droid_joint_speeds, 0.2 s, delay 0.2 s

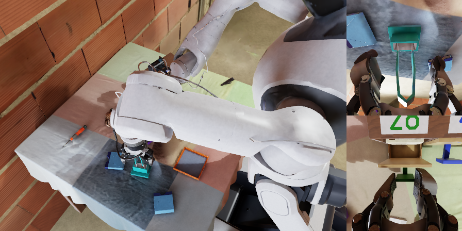R joints 18 -86 -58 -82 100 36 -16, 491 -113 45, 41 -11 -90, -27 -96 0, 30. L joints -30 -65 67 -93 -1 -19 -30, 397 257 85, -1 1 -100, -96 -28 1, 81. Camera 69 600 969, 29 -52 -80, -87 -48 0

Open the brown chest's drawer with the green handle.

[0.01, 0.01, 0.04, -0.17, 0.11, 0.00, -0.19, 1.00, -0.28, 0.09, 0.03, -0.16, -0.06, -0.10, -0.11, 0.32]
